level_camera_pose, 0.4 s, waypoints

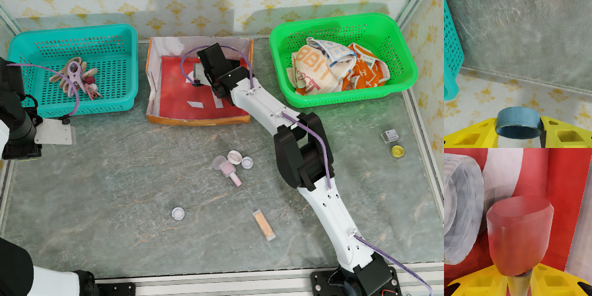R 16 833 601, 10 70 71, 6 -71 70, 17. L -429 669 301, -33 93 15, 17 22 -96, 30. Camera 858, -1 92 39, 100 1 0
R504708400510570571506429570017 L393667325467593515517522404030

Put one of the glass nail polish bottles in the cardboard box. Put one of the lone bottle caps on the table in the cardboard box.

R504707401511569572505427569029 L402664333467591527511532406025
